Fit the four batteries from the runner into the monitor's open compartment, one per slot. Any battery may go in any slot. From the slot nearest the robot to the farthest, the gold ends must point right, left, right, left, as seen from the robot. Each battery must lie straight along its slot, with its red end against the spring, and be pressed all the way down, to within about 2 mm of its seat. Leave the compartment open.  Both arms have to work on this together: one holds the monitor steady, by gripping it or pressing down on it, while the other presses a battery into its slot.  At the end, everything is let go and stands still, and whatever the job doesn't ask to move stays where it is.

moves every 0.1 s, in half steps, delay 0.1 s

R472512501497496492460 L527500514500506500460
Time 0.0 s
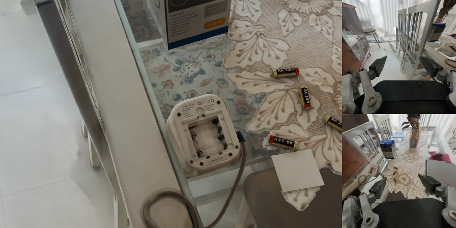C557 R607633366450561562577498564089e663589231 L419670303496527596600498505088e455679153

R446526503493490485460 L553500527500512500460
R426532501491486485460e493462555 L567500534500514500460e454476498
R430538502491486485470e487452555 L565502534500514500460e445468497
R440552499490488481482 L570506536500516502460
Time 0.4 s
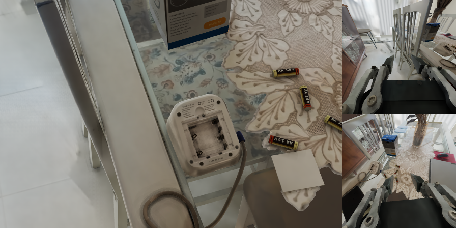C557 R596638367453568556573494569042e663586239 L430670309504527596600498497039e450677154

R440556497488486483491 L566504536502514500462
R440556497489484485500e488474567 L566500538502514500476e446482519
R442556501491486485500e480464568 L566500538502516500491e434474522
R450562499490488483500 L568504536500516502500
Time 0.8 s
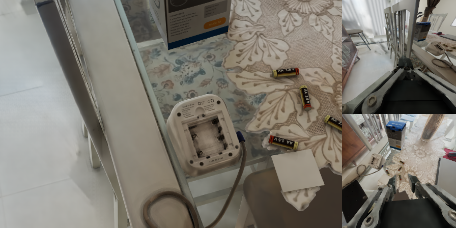C557 R585648368457577548565490575034e661582252 L443671316513526596599498486000e440674158

R447564497489486485500 L564506536500514500500
R445564497487484487500e471474577 L564506538500514500500e444490543
R452562500489484487500e459456576 L560510539500514500500e440484546
R458564500488486483500 L562508539500514502500
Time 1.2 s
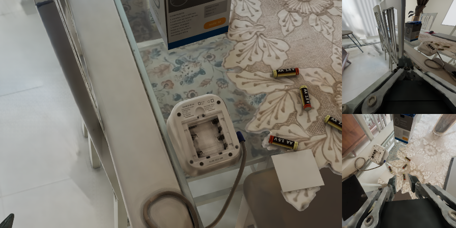C557 R575659368461584538556490582034e656577266 L455672324523526594597499477000e430673166

R458568500487486485500 L562508539500514500500
R456566500489484487500e427444579 L560508539500514500500
R460568500489484487500e411430576 L558512539500514500500e463502562
R468572499486484483500 L560512541500514500500e466502565
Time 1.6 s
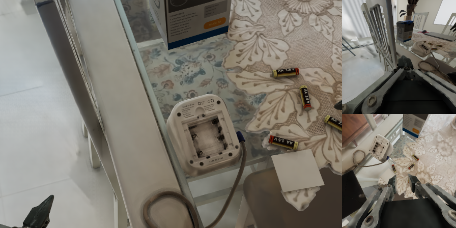C557 R565673368466590526545492589034e642568282 L469674332533526591594499466000e423675179

R466572499487486485500 L558510541500514502500
R464570501489486487500e401468577 L558510541500514502500
R464572499487484487500e390468574 L560512541500514500500
R476574500487484485500 L558514541500514500500e492514567
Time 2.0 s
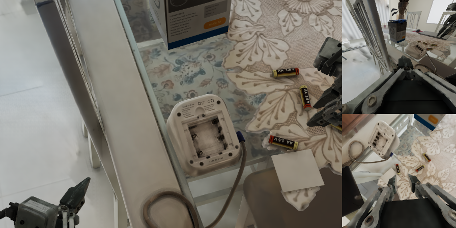C557 R559684368471594516536495593034e628562294 L479676339540526588591500459000e420677190

R484562499489488489500 L558514541500514500500e490508569
R488548499493490493500e440502542 L560514543500514500500
R490540501493492495500e443498533 L560512543502514500500
R500526500495496494500 L556516543500514500500
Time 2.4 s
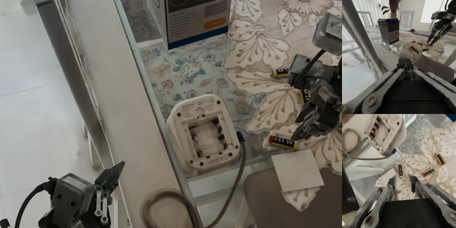C557 R555694368475596509529499596034e616562303 L491678347549526584586500450000e420680203

R504512502 L556518543500514500500e500504570
L554518543500514500500e500500568
L550518542500514500500
Re482490500 L544516538500510500500
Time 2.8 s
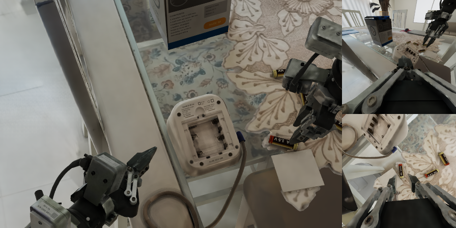C557 R555696368475597508529500596034e612561305 L503682356557526578581500441000e422683217

Re480490500 L535514533500508500500
L530512525500508500500
L522510520500506500500e497490532
L518508516500504500500e492488527
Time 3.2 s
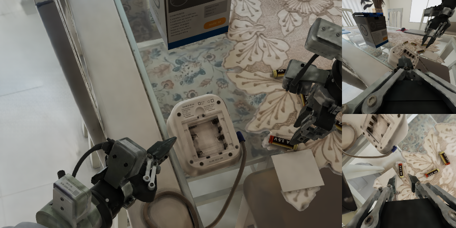C557 R556696368476597508529500596034e610561305 L509684360561526575578500437000e424683224

L511508515500504502500
L509508513
L511506511502504500500
L511506509
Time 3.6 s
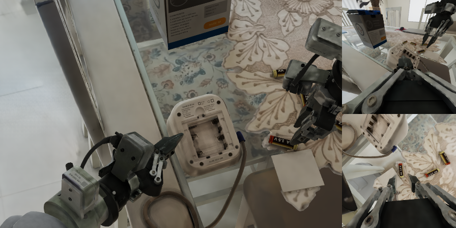C557 R556696368476597508529500596034e610560305 L511686362563526574576500435000e424682228

Re488492499 L509506511
Re488492499 L511504509500502500500
L507502505e493492511
Le491490507
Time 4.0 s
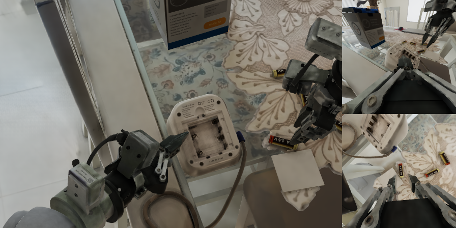C557 R556696368476597508529500596034e608560305 L513687364564526573575500434000e424682229

hold
hold
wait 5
R502520500500498500500 L493508495
R504536498 L489516491
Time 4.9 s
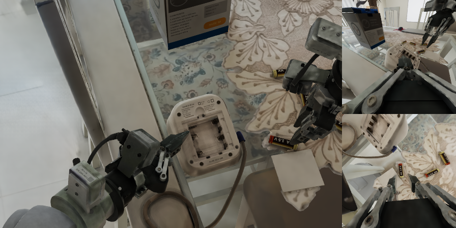C557 R555697369475597508528499596034e608561306 L512687364563526573576501434000e423681229

R506538495498496500500 L489520489
R504532496 L497520494
R502528500 L500522498
R500520498 L502518498
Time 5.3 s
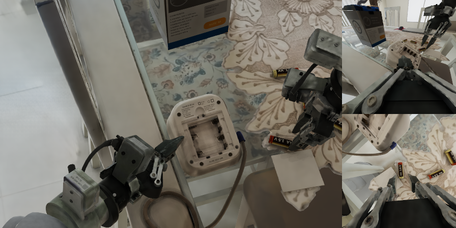C557 R556703368475597507527500596034e608563308 L510691363563526573576501435000e423681227

R498512498 L504516496
R498508498 L504514496
R500506498 L504512496
R500506498 L502516496
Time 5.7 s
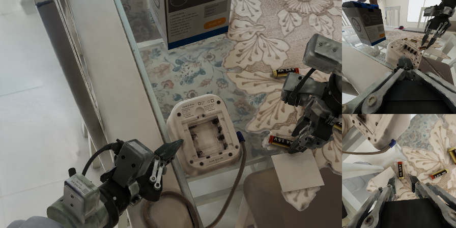C557 R556704368475597507527500596034e608564309 L510692363563525573576501435000e423682227

R498504498 L502522496
R500504498 L502522496
R500504498500500500467 L499526494
R500504498500500500467 L499530494
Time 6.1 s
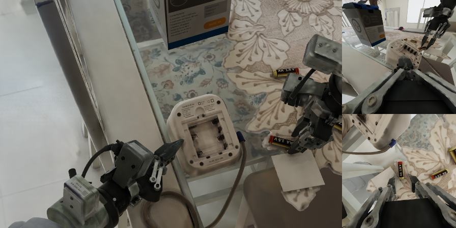C557 R556704368475597507527500596025e608564309 L510692363564524574575501434000e423682227

R498502498500500500476 L499528494
R498502498500500500488 L499528494
R500502498500500500488 L499528494
R500502498500500500488 L499528494
L499528494
L499528494
L499528494
L499528494
R500476498 L499528494
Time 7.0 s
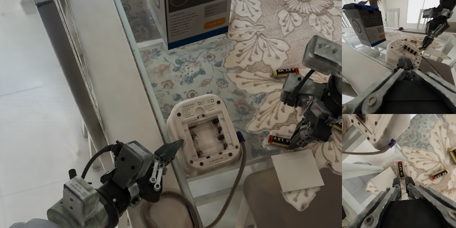C557 R556705368475597508527499596014e608563308 L510692363564523574575501434000e423682226

R500450498 L499528494
R494430505512488495490 L499528494
R489426507521476488490 L499528494
R469432495525470486490 L499528494
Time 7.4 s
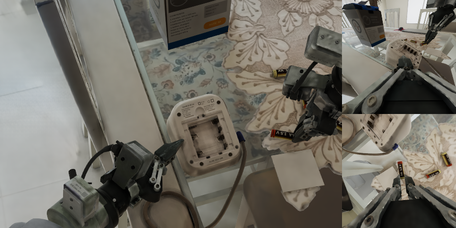C557 R555695367479597511519493598014e606558304 L510692363564523574575501434000e423682226

R455440492525470486490 L499528494
R440458483523468484490 L499528494
R434470484522468482490 L499528494
R430486480520468482490 L499528494
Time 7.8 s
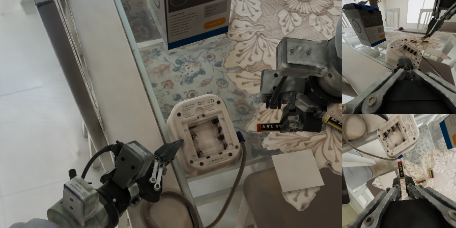C557 R545686365486596523496476597014e598550298 L510692363564523574575501434000e423682226

R434494484518470482490 L499528494
R457498488511480489490 L499528494
R465506491509486491490 L499528494
R470510497509486489490e475506512 L499528494
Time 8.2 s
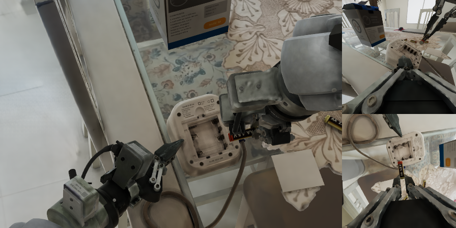C557 R536686363491595531480468592014e588547297 L510692363564523574575501434000e423682226

R467512493507484489490e477510514 L499528494
R471508495505488493490 L499528494
R478506498505492493490 L499528494
R484506499505492493490 L499528494
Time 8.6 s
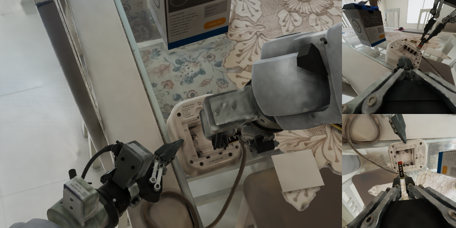C557 R530688362494594534470465589014e584548299 L510692363564523574575501434000e423682226

R486508501506492495490e491508511 L499528494
R488508501504494496490e495510512 L499528494
R486510499504494496490 L499528494
R488508503504494496490 L499528494
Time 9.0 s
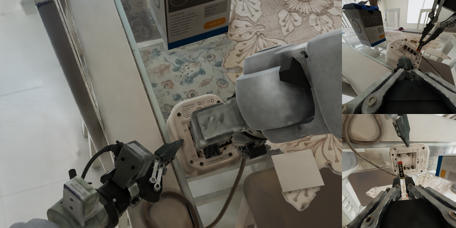C557 R528690362495593537464464586014e581549300 L510692363564523574575501434000e423682226

R492504503 L499528494
R496498504 L499528494
R498496504 L499528494
R498496504 L499528494
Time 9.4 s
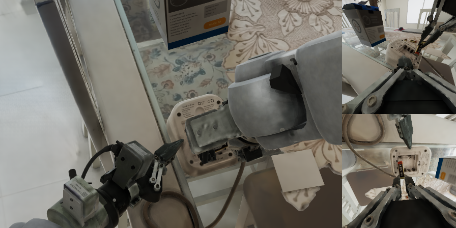C557 R527691362496593537462464585014e580550301 L510692363564523574575501434000e423682226

R498496504 L499528494
R499496506 L499528494
R498496504 L499528494
L499528494
L499528494
L499528494
R496510502500502502490 L499528494
R494520503501506506490 L499528494
R494524501498504504490 L499528494
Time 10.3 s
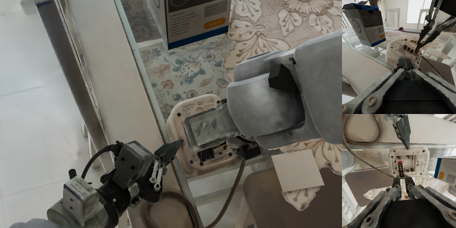C557 R526691363495592539464462585014e579551302 L510692363564523574575501434000e423682226

R496524500 L499528494
R492516501 L499528494
R490512497 L499528494
R488508495e503510510 L499528494
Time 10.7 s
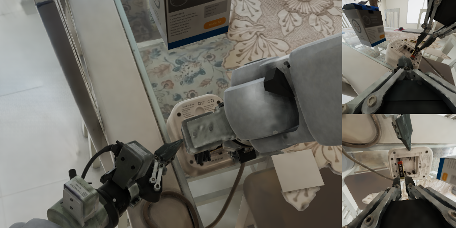C557 R525695363494592538465463586014e579553304 L510692363564523574575501434000e423682226

R489506495500500502490e507510509 L499528494
R489506495499498506490 L499528494
R493506495497498506490 L499528494
R495508494493496511490 L499528494
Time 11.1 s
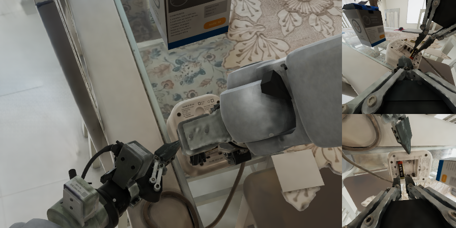C557 R524695363492592538465462586014e581554305 L510692363564523574575501434000e423682226

R498510496493494513490 L499528494
R500510496493496513490 L499528494
R500510496495498511490 L499528494
R500508496497498506490 L499528494
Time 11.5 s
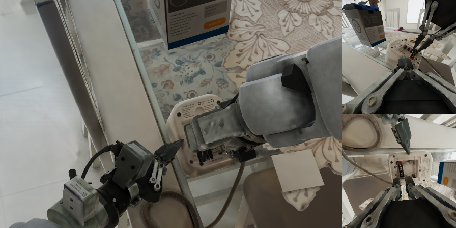C557 R524696363484593535466462586014e585555306 L510692363564523574575501434000e423682226

R497506494 L499528494
R497504494 L499528494
R497504494 L499528494
R497504494 L499528494
R497504494 L499528494
R497504494 L499528494
R499504494 L499528494
R499504494 L499528494
R499504492498498498490 L499528494
R501504490496496498490 L499528494
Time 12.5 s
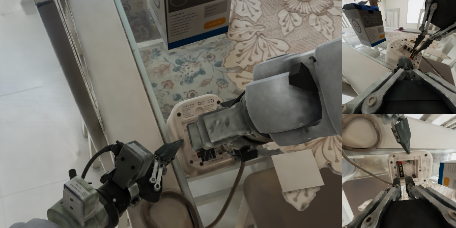C557 R524696363483592534465462586014e586556307 L510692363564523574575501434000e423682226

R501504490498494498490 L499528494
R499504492 L499528494
R497504494e511508507 L499528494
R497504494e513510509 L499528494
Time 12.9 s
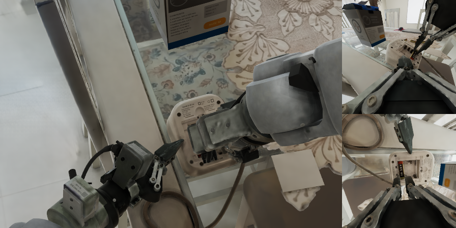C557 R524696363484593534463463585014e587556307 L510692363564523574575501434000e423682226

R495504494 L499528494
R497502494 L499528494
R497502494 L499528494
R497502494 L499528494
R497502494 L499528494
R497502494 L499528494
R497502494 L499528494
R497502494 L499528494
R497500494498502500514 L499528494
R497500494498502500505 L499528494
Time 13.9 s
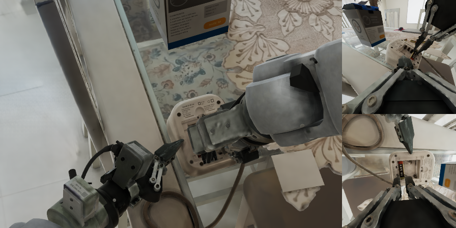C557 R524697363484593533463463585014e588557308 L510692363564523574575501434000e423682226

R497496494 L499528494
R505496493 L499528494
R506492495498504500500 L499528494
R506488495496506500500 L499528494
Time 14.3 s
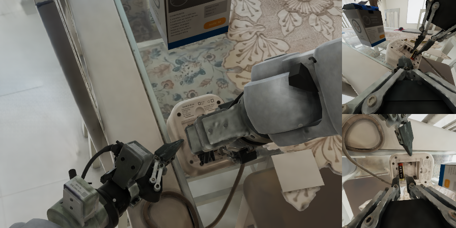C557 R523696362483593532464463586017e588556307 L510692363564523574575501434000e423682226

R506488499498508500492 L499528494
R505490506500508502492 L499528494
R503498508500506502494 L499528494
R503504508 L499528494
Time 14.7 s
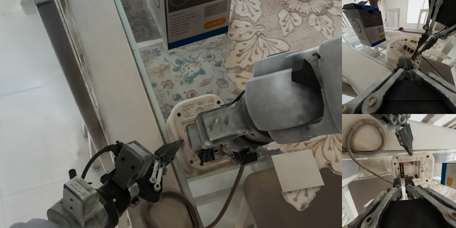C557 R523695360483594531467465588010e589556307 L510692363564523574575501434000e423682226

R501508510 L499528494
R503512508 L499528494
R505512508 L499528494
R505510508 L499528494
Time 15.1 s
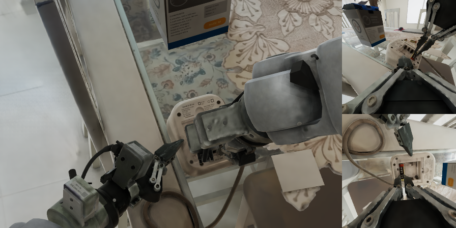C557 R523697361483593531468465588009e589557308 L510692363564523574575501434000e423682226

R505506508 L499528494
R507504505 L499528494
R507504505 L499528494
R506504503 L499528494
R506504503 L499528494
R507504505 L499528494
R507504505 L499528494
R506504503 L499528494
R510484497502502498524 L499528494
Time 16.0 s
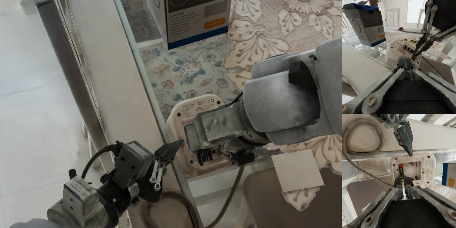C557 R523697362483593532468464588011e589556307 L510692363564523574575501434000e423682226

R511462491502502498524 L499528494
R528456499501486492519 L499528494
R542458520505472488507 L499528494
R554466541507470483500 L499528494
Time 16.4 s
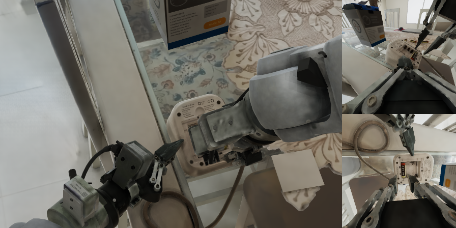C557 R526691360484594529456466583032e590553304 L510692363564523574575501434000e423682226

R555474549507472483500 L499528494
R553480555509470485500 L499528494
R553484555507470485500 L499528494
R553486555505470484500 L499528494
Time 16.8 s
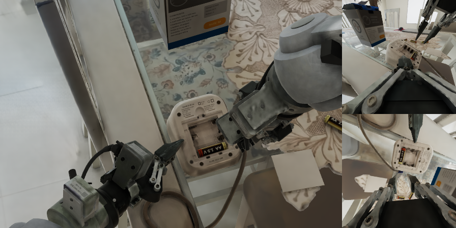C557 R536689367487595528434470569032e591551301 L510692363564523574575501434000e423682226

R551488558507470483500 L499528494
R549492558507470485500e511508509 L499528494
R551496554505470486500e513512513 L499528494
R551498554503470486500 L499528494
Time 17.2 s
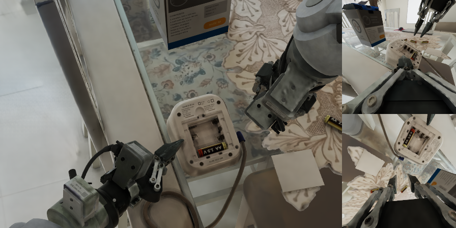C557 R544688376490595528416477549032e591552302 L510692363564523574575501434000e423682226

R551500556503470486500 L499528494
R549502556503470486500 L499528494
R549504556503470486500 L499528494
R547508556503470486500 L499528494
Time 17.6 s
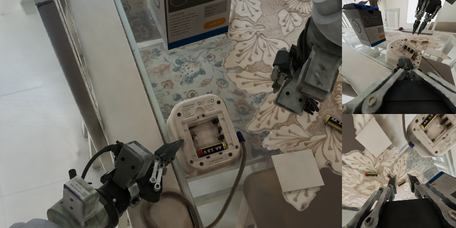C557 R553689384494596527404487526032e592555305 L510692363564523574575501434000e423682226

R543510552503474488500 L499528494
R529508535503484494500 L499528494
R525510530501486494500 L499528494
R522510526501484494500 L499528494
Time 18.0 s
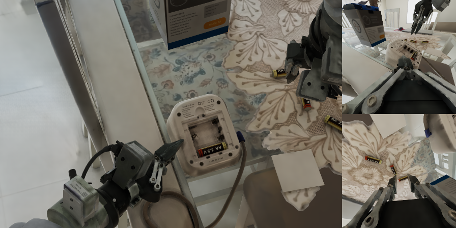C557 R559692391496596526400494508032e592559309 L510692363564523574575501434000e423682226

R521510528501488494500 L499528494
R518508522502490496500 L499528494
R514506521502492496500 L499528494
R511508515502494498500 L499528494
